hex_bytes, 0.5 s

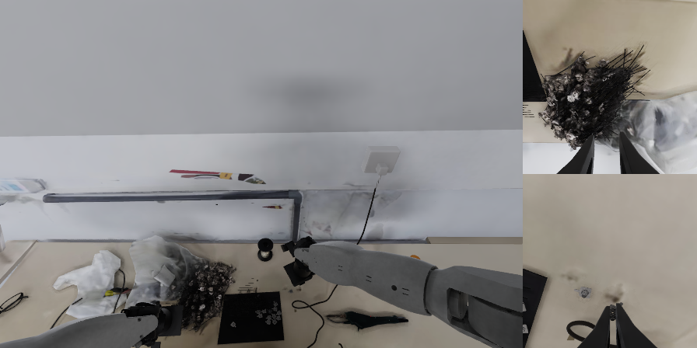R 124 872 436, -5 99 10, 90 0 44, 5. L -254 774 271, -3 94 35, -100 -1 -5, 20. Base. Camera 926, 0 66 75, 100 1 0

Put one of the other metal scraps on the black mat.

8137DF7B17E0803809FB0800800800800800800C79800800800
